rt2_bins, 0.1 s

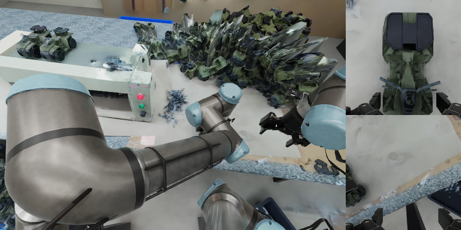R 300 -425 241, 0 0 -100, -58 -81 0, 88. L 415 -247 62, 0 0 -100, 0 -100 0, 88. Camera 89 -30 753, 54 -5 -84, -5 -100 3

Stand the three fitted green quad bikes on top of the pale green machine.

0 128 128 128 128 128 128 0 128 128 127 128 128 128 0
